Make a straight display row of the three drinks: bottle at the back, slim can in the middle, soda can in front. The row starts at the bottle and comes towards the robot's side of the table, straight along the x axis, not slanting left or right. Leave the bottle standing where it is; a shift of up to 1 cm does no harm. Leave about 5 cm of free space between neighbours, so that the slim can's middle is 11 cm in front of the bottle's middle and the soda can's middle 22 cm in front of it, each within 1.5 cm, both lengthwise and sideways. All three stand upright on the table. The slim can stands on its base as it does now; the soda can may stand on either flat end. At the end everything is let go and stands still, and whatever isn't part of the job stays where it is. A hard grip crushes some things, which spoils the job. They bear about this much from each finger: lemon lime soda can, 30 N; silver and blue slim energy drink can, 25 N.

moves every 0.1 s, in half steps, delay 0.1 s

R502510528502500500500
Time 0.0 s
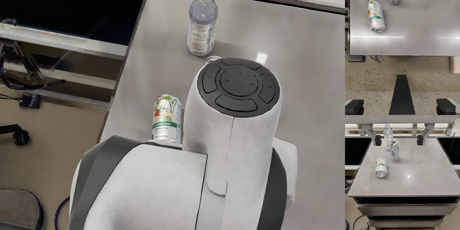C562 R512651296499600498598500479078e489564186

R505518558506500499500
R507522564
R506532579504500499500
R505540591502500500500
R505544601504500499500
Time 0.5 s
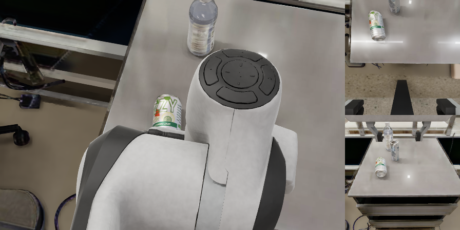C562 R513652305501600504598500479078e491561193

R500536582
R501538584500500500500
R500538588502500500500
R500538598506502501500
R500534578
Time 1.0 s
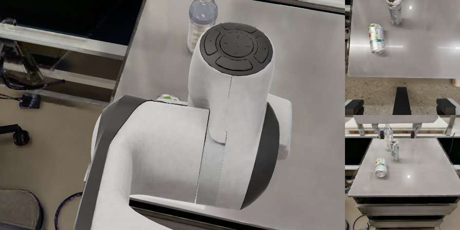C562 R515658320502600508598500481078e494557209

R499538582504502501500
R499538586504502501500
R500540598506502499500
R498536579
R499540582504502499500
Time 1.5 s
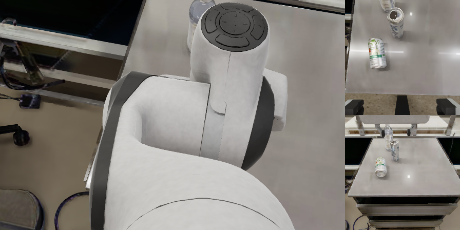C562 R516662333502599512598500481078e496557224

R499542586506502499500
R502544596508502498500
R502538578
R502544582504502499500
R503546585506502499500
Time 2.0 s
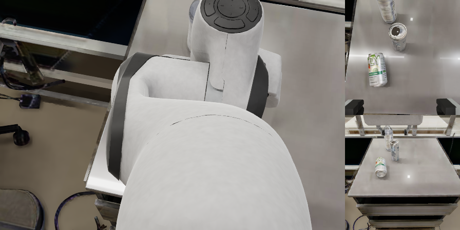C562 R517668346503599516598501481078e499560238

R504548596508502498500
R502542578505502497500
R502548580505502497500
R502550580505502497500
R502548582507502496500
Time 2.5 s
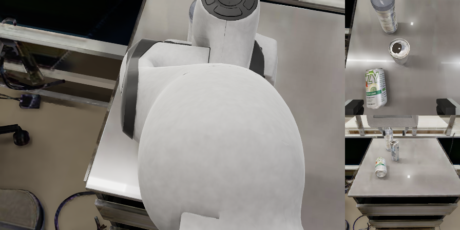C562 R518673358503598520598501481078e501564249

R503546575505502497500
R502546563
R504542552503500497500
R502538543
R502534534505500497500
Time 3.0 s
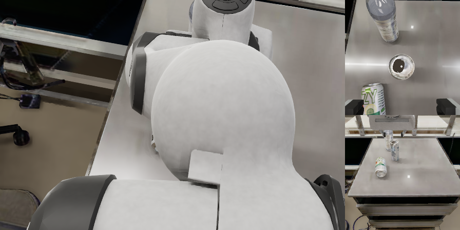C562 R519680369503597523598501481078e503569260

R500530529
R500526525
R500524525
R500524525
R499524523
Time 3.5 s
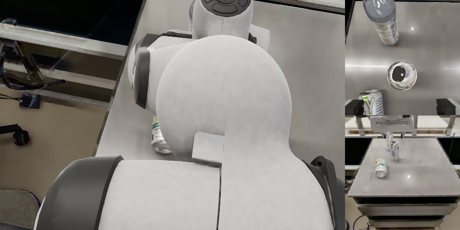C562 R519683372504597524598501481078e504571263

R500520518
R499516515
R499514513
R498512511
R498510511
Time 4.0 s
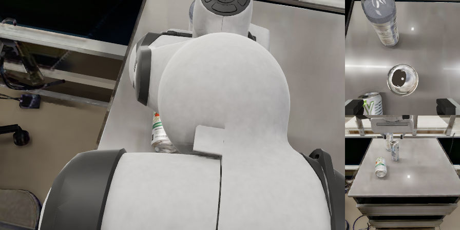C562 R519685373504597524598501481078e504573265

R500510508
R499508506
R503504503
hold
hold
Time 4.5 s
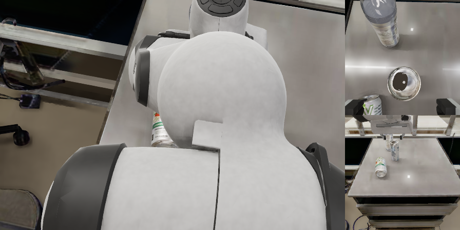C562 R519686375505597525598500481078e504574267

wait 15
R506510509
R511520520
R512540526
R513554528
R511564530
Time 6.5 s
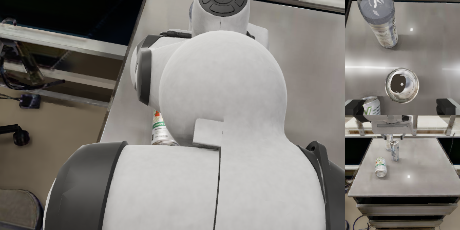C562 R520688375505597524598500480078e504575268

R509562531
R508546527
R508538525
R507530523
R507528523
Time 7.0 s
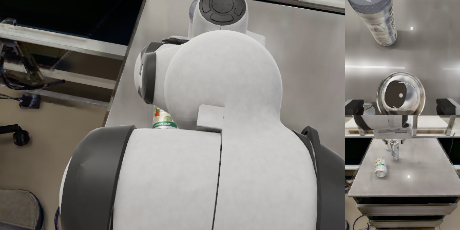C562 R521695377505597524598500480078e505579273

R507530521
R507532521
R507534521
R507530521
R506526519
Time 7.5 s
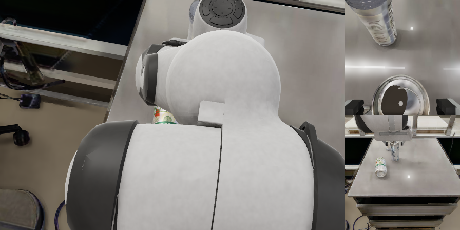C562 R521698378505597524598500480078e505581275

R506520517
R506516515
R506514515
R506512515
R505512513
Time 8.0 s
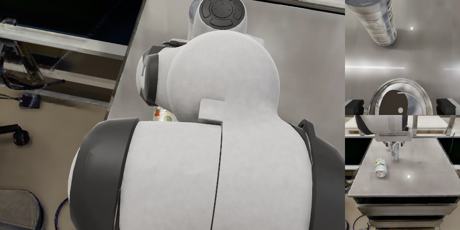C562 R521699379505597524598500480078e506582276

R504510509
R503506505
hold
hold
R500496498
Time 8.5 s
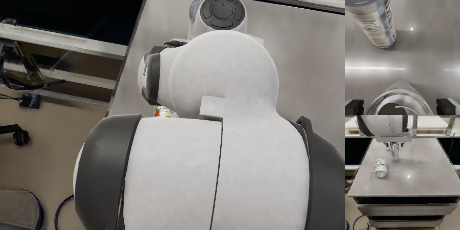C562 R522701381505597525598500480078e506584277

R499496496
R499496496
R499496496
R499496496
R499496496
R499496496
R499496496
R499498496
R499498496
R499498496
R499498496
R499498496
R499498496
R499498496
R499500496500500500473
R499500496500500500473
R500500498502500500489
hold
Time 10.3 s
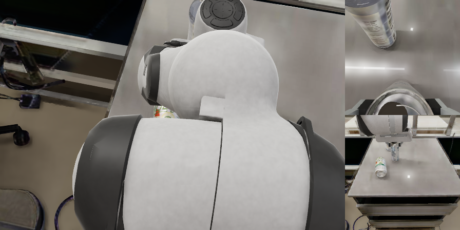C562 R522701381505597525598500481052e506584277

hold
hold
hold
hold
hold
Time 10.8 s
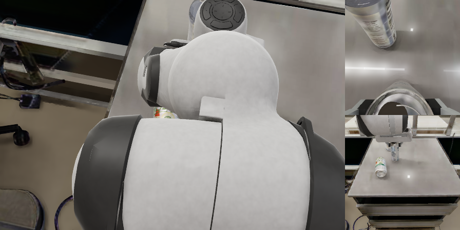C562 R522701380505597526598500481053e506583277

hold
R498468509
R497434515
R475438534
R457454545
R446478551
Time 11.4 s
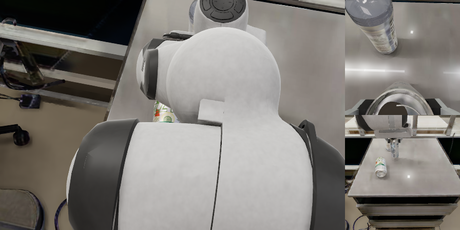C562 R521694383505596528598500482053e505581275

R452500548494504501500
R465524537494506501500
R480540529496506501500
R491548523496506499500
R493548522496506499500
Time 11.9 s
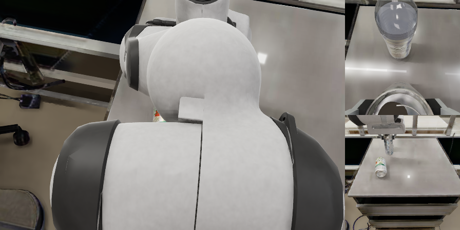C562 R513693387504596526599500483053e502582276

R493540522498506500500
R491534525500506500500
R491532525500506500500
R491532523502508500500
R491530523502508500500
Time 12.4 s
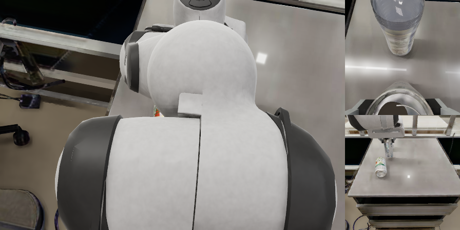C562 R512697387504597525599500483053e502585279

R493524522502506500500
R497520521500506498500
R499516521500506498500
R499514521500506498500
R499514521500506500500
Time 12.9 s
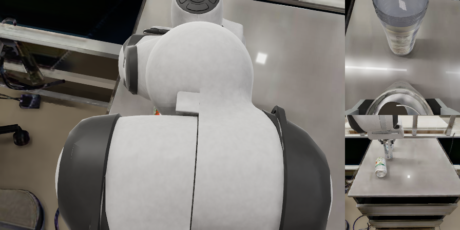C562 R512699388504597526598500483053e502586280

R498514517
R499512513
R501506506
hold
hold
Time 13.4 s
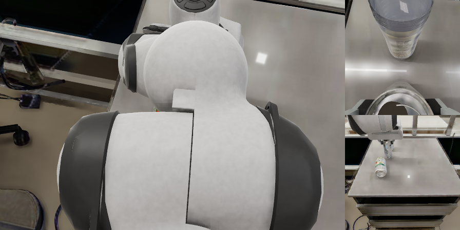C562 R511701391505596526598500481053e501588282

R501498494
R499498494
R499498494
R499498494
R499498496
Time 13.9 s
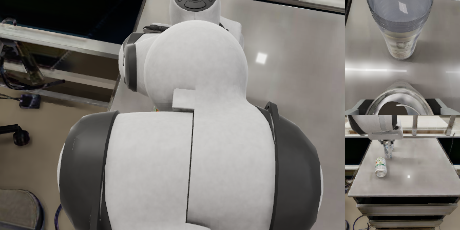C562 R511701390505597526598500481053e502588282

R499498496
R499498496
R499498496
R499498496
R499498496
R499498496
R499498496
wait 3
R499498496500500500526
R499498496500500500526
R500498498502500500515
R500496502
R500496502
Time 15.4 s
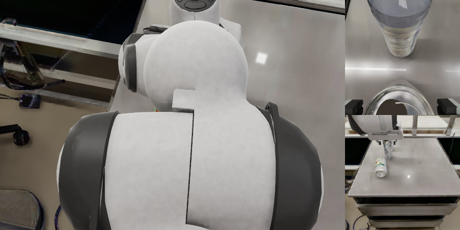C562 R511701389505597525598500480076e501588281

R501496504
hold
hold
hold
hold
R496470493
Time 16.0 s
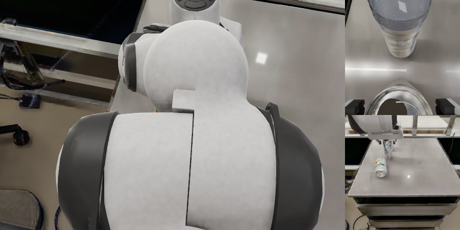C562 R511700390505597525598500481076e501587281

R494438483502498500500
R485410452504496499500
R476392421506492499500
R468412399506490499500
R466436387506490499500
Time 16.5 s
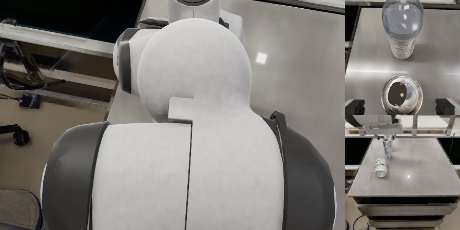C562 R509687384505596529598500482076e500579273

R465462385506490499500
R477482417504492499500
R476496423504492499500
R476502423506492499500
R472508416506490499500
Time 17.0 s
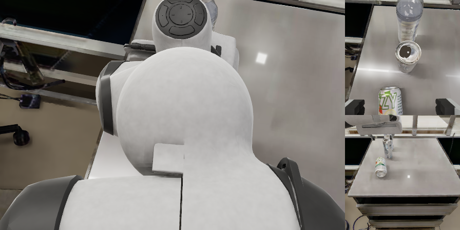C562 R504683368504595532599501486076e498569260

R479504435504492499500
R476508432506494499500
R476512432506492499500
R472520422508492498500
R482516440506496499500
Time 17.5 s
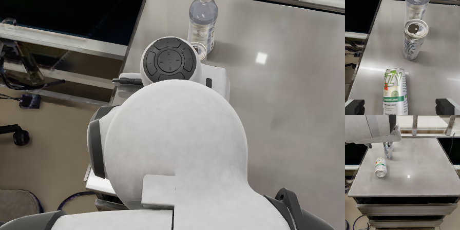C562 R499686354503593537600500492076e497565254

R483528446506496499500
R488538456506496499500
R487546460506496499500
R488548466504496499500
R492550483504496499500
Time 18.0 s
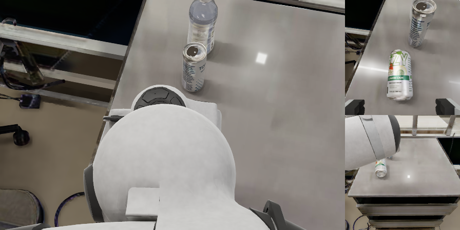C562 R495692342502592540600500495076e495565253

R498550500
R505548511
R508544515
R506540517501498498500
R505536519
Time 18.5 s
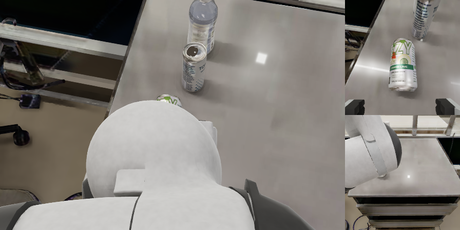C562 R494698340501591541600501496076e493567257

R505534519
R505534519
R505530521
R507526523
R507520523
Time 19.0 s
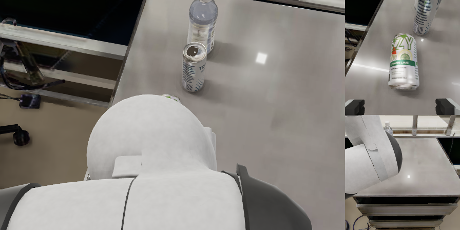C562 R494702339500591541600501497076e492569261

R508516525
R508514525
R506514525
R505514523
R504512516
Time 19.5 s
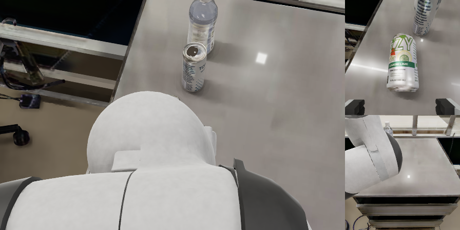C562 R494703340501591542600501497076e492570262

R502508508
hold
hold
R500494498
R500494498
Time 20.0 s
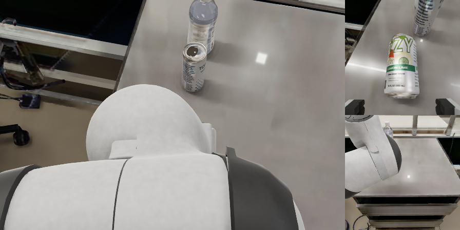C562 R494705342501591542600500497076e491572265

R501494496
R501494496
R501494496
R499494496
R499494496
R499494496
R499494496
R499496496
R499498494
R499500494
R499500496
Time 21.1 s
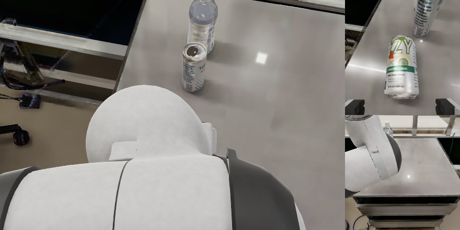C562 R494704342501591542600500497076e491572264

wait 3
R502518510
R505536521
R505554530
R505566538502500500500
R506572542
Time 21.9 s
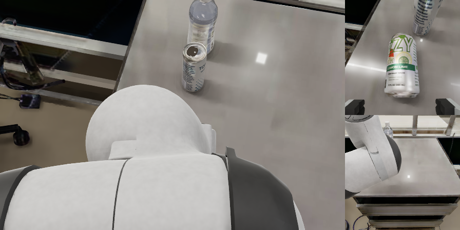C562 R494706342501591541600500497076e491573266

R506570542
R504556534
R503548532
R503542530
R502538528
